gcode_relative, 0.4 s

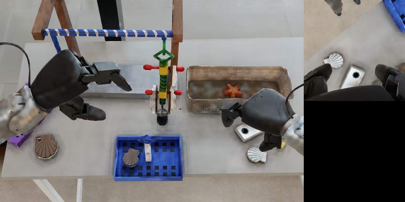R 341 -160 63, -8 17 -98, 56 83 10, 69, tips -26 57 126, -25 137 118, -53 60 57. L 306 94 231, 14 -71 -69, 34 -62 70, 60, tips 6 47 129, 6 117 134, 42 40 58. Camera -3 -1 702, 55 5 -83, 6 -100 -2

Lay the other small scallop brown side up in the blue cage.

T1 G91 G1 X-9.2 Y-17.2 Z-7.2 A-8.1 B-8.9 C9.4 S75.3
T2 G91 G1 X0.0 Y0.0 Z0.0 A0.0 B0.0 C0.0 S66.0
